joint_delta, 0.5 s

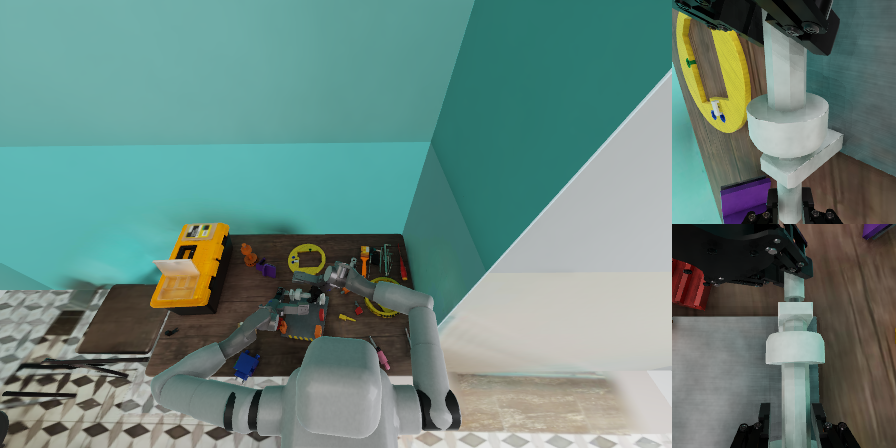R joints 77 9 -96 -71 54 44 29, 449 133 67, 6 49 -87, 99 -14 -1, 34. L joints -29 67 59 -119 25 43 -30, 469 262 64, 71 -3 -70, -70 10 -71, 18. Camera -48 -1 1192, 64 1 -77, 0 -100 -1

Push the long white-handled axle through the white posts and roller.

R543487524493518542512501 L500500500500500500500482
